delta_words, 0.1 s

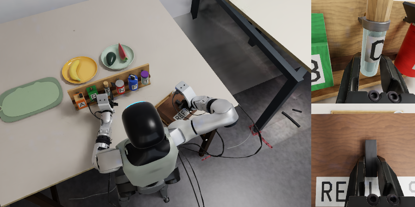R 124 998 631, -44 78 45, 71 -1 71, 14. L -235 1017 716, -7 0 100, 100 0 7, 24. Camera 1104, 0 84 54, 100 -1 0

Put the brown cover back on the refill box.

R left 14 up 1 away 19 tipleft 3 close 14 L right 0 tipaway 0 open 11
